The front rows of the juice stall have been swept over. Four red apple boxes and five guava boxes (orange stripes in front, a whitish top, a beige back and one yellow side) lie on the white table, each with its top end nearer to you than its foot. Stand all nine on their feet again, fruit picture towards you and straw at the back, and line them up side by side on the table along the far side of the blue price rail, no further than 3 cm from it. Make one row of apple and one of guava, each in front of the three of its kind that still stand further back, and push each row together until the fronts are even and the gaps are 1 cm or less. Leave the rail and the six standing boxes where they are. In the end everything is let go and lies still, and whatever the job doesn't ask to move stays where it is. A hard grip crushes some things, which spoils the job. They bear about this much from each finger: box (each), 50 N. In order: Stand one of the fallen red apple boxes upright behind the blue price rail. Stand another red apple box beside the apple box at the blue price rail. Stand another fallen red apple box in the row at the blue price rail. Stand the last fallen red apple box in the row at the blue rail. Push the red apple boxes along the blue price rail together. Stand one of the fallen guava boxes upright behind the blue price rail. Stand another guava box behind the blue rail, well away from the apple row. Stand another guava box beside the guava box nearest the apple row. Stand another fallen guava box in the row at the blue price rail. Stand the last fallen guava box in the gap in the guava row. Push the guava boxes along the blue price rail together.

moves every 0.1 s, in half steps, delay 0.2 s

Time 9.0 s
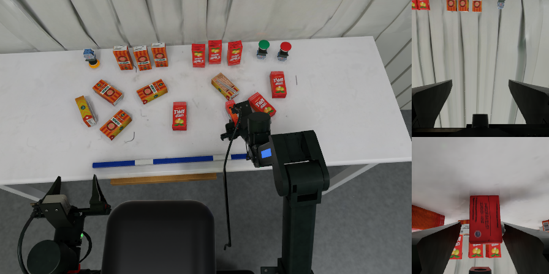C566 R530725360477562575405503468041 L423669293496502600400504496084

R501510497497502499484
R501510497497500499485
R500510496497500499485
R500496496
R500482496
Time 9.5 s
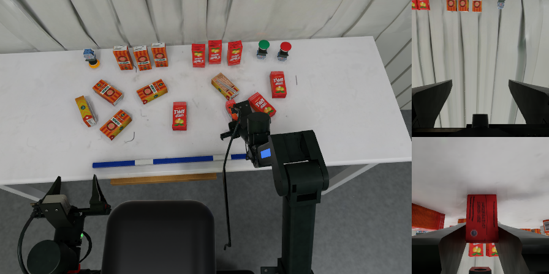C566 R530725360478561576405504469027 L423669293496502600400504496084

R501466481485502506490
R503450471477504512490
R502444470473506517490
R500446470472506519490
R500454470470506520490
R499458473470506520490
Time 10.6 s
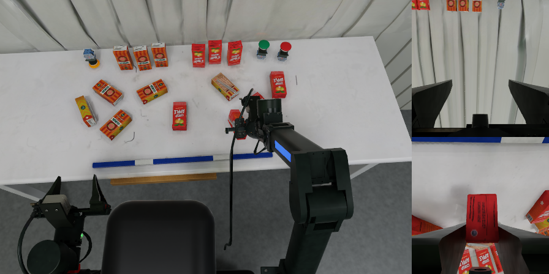C566 R531713346470584545405474484027 L423669293496502600400504496084

R496478500464578547490
R497480506458600554490
R497478511458606557490
R498478510458608557490
R498478510458610557490
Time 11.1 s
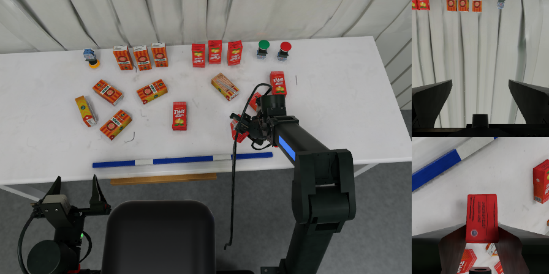C566 R531713342465587535421453540027 L423669293496502600400504496084

R500476500461574541490
R501474493467538527490
R500474484467516522490
R502484474463510520490
R500488470459508522490
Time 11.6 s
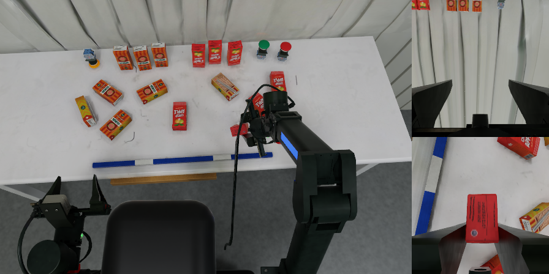C566 R529710340459587528474459588027 L423669293496502600400504496084

R500488470459508522490
R498490474460508523490
R498492474460508523490
R497494481465508523490
R496494484468508521490
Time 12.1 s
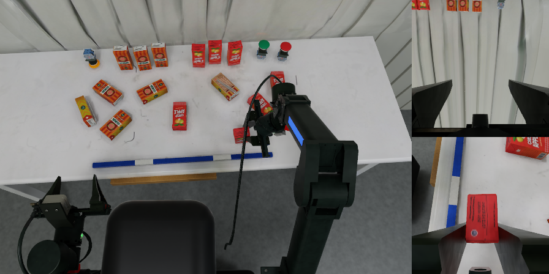C566 R530709335448585505486486598027 L423669293496502600400504496084

R494498489481504515490
R494500494491502509490
R495502498
R496502500
R496504502
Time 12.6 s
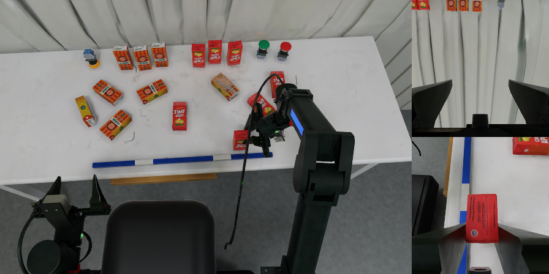C566 R530711333440580493490502599027 L423669293496502600400504496084

R497504499
hold
R497492499
R496490502
R497490499
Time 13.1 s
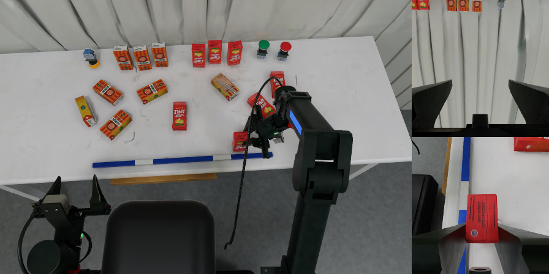C566 R530714333440580493490501599027 L423669293496502600400504496084

R498492501
R498494501
R500494500
R500496500
hold
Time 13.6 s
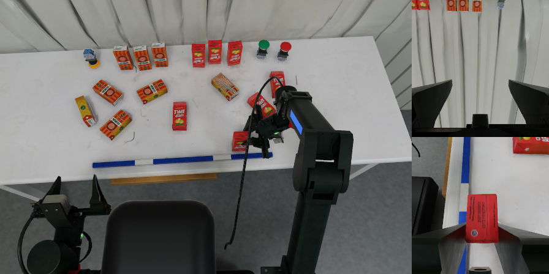C566 R529713333439579493490502600027 L423669293496502600400504496084

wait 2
R501502502
R501508502
R501510502
R501510502
R500510500499500498514
R499510498499500498509
R499510498499500498505
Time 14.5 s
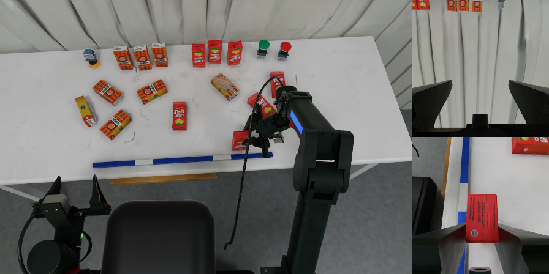C566 R530713333439579493491501600029 L423669293496502600400504496084

R501512497
R503512496
R504510498
R505498497498500496515
R505486497499500498515
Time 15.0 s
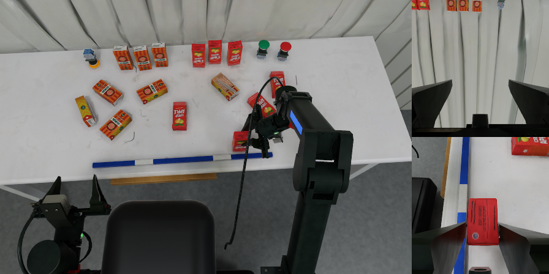C566 R529713333438578494490500600036 L423669293496502600400504496084

R506462499499500498509
R510442502
R512428501
R512428496
R521444509500514500500
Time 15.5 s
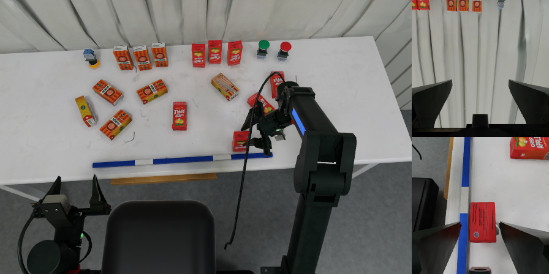C566 R530707333439579493490501600051 L423669293496502600400504496084

R530462523500526500500
R535482540500538500500
R536492551501542502500
R536500555503544501514
R536506555501544502514
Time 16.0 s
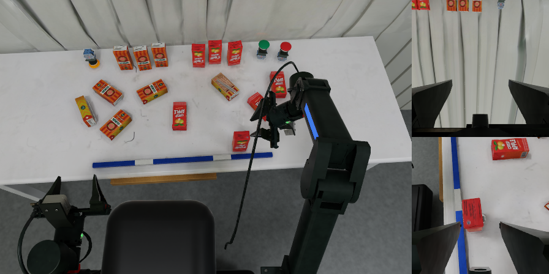C566 R535698338439579503507501600051 L423669293496502600400504496084

R537508557501544502523
R538512559500544500516
R537518557500546500509
R536518555500546500500
R536516555500544500500
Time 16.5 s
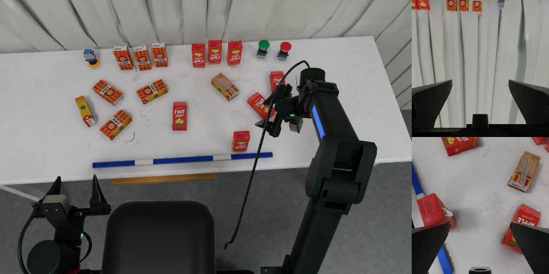C566 R542700350443579524539500592078 L423669293496502600400504496084

R535516549498540501500
R526512536498530501500
R521508532501524502500
R519506528503522501500
R519508526502520499500
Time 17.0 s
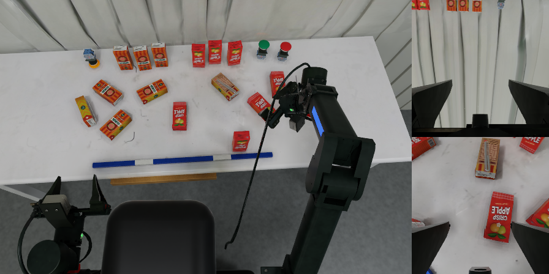C566 R547704360452579538563501577079 L423669293496502600400504496084

R517508523500518500500
R514508518500514500500
R511504517500512500500
R511504517502512499500
R511506517500512500500
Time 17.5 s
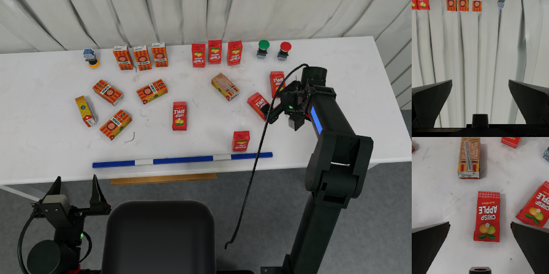C566 R550706364457579544573501569079 L423669293496502600400504496084

R508506516501510502500
R505504509
R504500507
R503498505
R502500504
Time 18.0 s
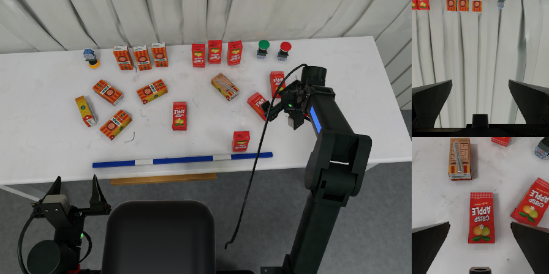C566 R551707367460579546577502564079 L423669293496502600400504496084

R504500503
R504500503
hold
hold
hold
hold
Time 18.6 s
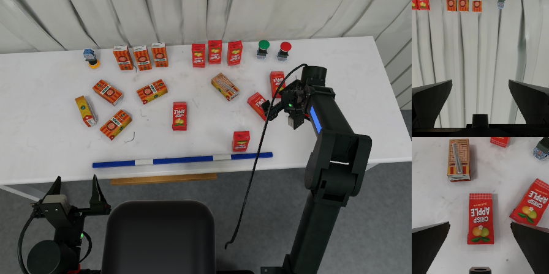C566 R551707367460579547577501564079 L423669293496502600400504496084

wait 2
R500516500
R500532500
R502540499
R502540499
R503536501
R503538501
R501538502
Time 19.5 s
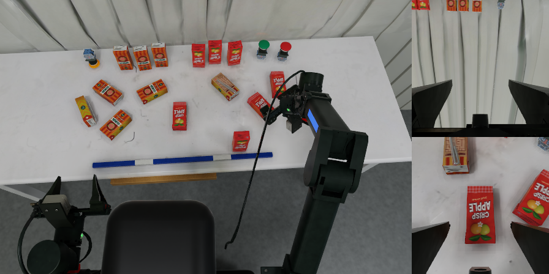C566 R552715367460579546577502563079 L423669293496502600400504496084

R501538502
R500536500
R500532500
R500524500
R498518501
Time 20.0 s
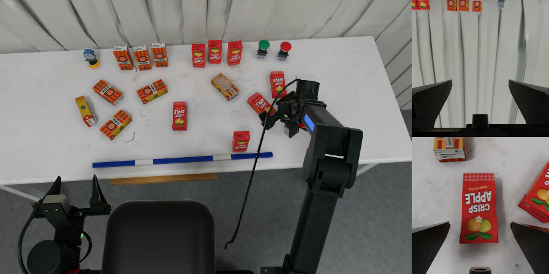C566 R552724367460579547578502563079 L423669293496502600400504496084

R498512501
R500508500
R500504500499498498460
R498502501499498498460
R497500499500498500463
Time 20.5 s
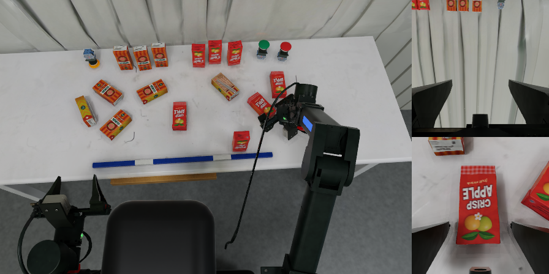C566 R552727367460579547578502563073 L423669293496502600400504496084

R497500499502498499482
R499500498502498499483
R499500498500498500483
R498498501500500500483
R500486500
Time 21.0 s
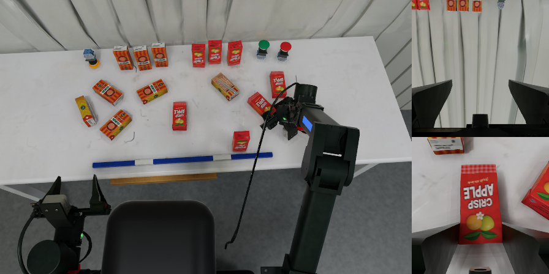C566 R552728367460579547577501563046 L423669293496502600400504496084

R500472500
R499452489506494490490
R501434481513486482490
R500430479521482475490
R500436479522482473490
R500446479522482473490
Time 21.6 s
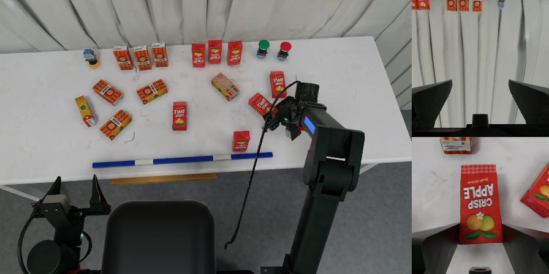C566 R553721362464581546574495567046 L423669293496502600400504496084

R501448481523480472490
R501450481525480471490
R500452482525480471490
R499454485524482473490
R497458486524484473490
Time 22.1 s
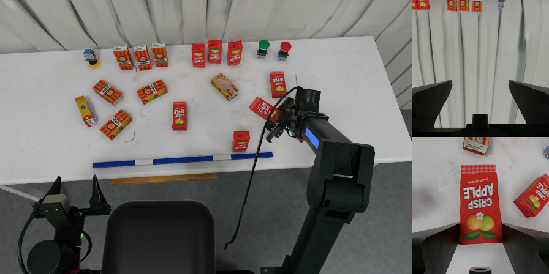C566 R553713354475582552560471575046 L423669293496502600400504496084

R498468496526454455490
R498476510529422435490
R502482512529404423490
R502482512530400421490
R502482512531398418490
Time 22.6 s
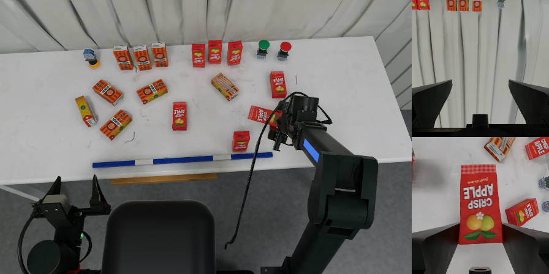C566 R553710349481581556516447583046 L423669293496502600400504496084

R502480512531398418490
R501480515531398418490
R501480515531398418490
R498472501529428435490
R494466489526458455490
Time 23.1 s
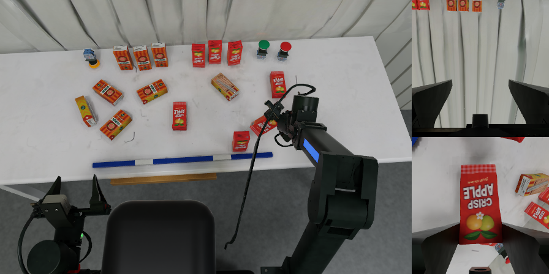C566 R556710350484582556426453548046 L423669293496502600400504496084

R491462482527474465490
R488460482531478468490
R484464479531480470490
R482466480531480470490
R479474482531482470490
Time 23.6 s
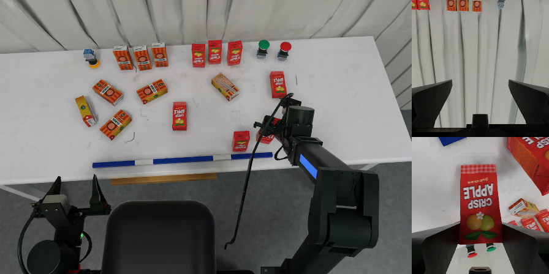C566 R555707343492578562404478515046 L423669293496502600400504496084

R477480483533482469490
R485478497525488480490
R487480505524490485490
R488484507523492488490
R483492502520492487490
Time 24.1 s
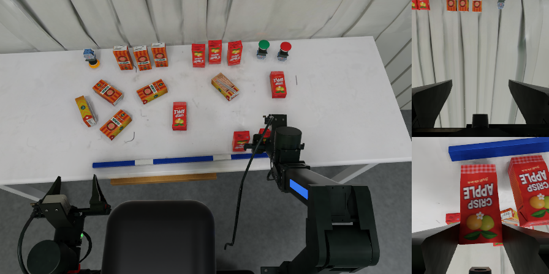C566 R550707336497570572400497499046 L423669293496502600400504496084

R489486508516496492490
R496486514514498497490
R500490516512500501490
R499498512509500500490
R499496512509500500490
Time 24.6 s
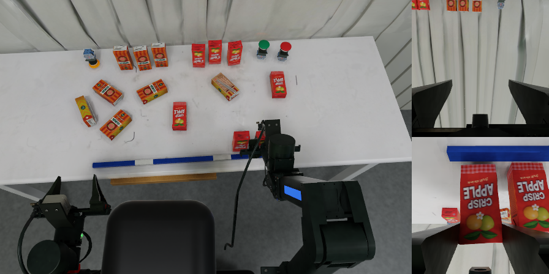C566 R548709335498565576400503495046 L423669293496502600400504496084

R499490512510500502490
R499490512510500502490
R499494512508500502490
R499492512507500501490
R500490509507500501490
